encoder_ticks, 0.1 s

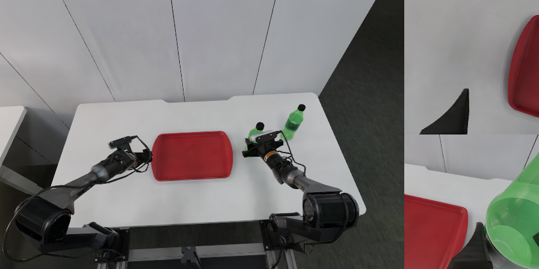R joints -1 74 -18 -24 -29 11, 334 -270 194, 88 20 -44, 24 -97 4, 60. L joints -28 80 -41 29 37 -67, 286 231 159, 44 10 -89, 30 -95 4, 98. Camera -145 -34 987, 55 -2 -84, -7 -100 -2
2031,2892,1841,1777,1719,2174,60,1732,2963,1583,2383,2471,1288,98

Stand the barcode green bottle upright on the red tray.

2107,2912,1822,1824,1731,2145,20,1732,2963,1583,2383,2471,1288,99
